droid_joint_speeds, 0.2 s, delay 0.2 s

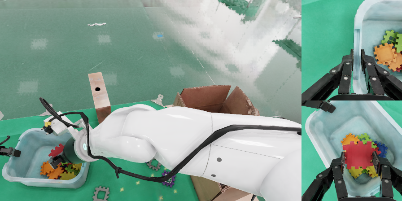R joints 92 -77 -86 76 -120 -48 118, 508 117 162, 35 50 -79, 66 -74 -17, 50. L joints -94 63 65 -32 103 64 -75, 566 282 108, 28 -14 -95, -26 -96 7, 13. Camera 222 -55 745, 60 -22 -77, -23 -97 10

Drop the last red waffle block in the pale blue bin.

[-0.15, -0.06, -0.02, -0.23, 0.01, 0.29, -0.21, 0.75, 0.00, 0.00, 0.00, 0.00, 0.00, 0.00, 0.00, 0.97]
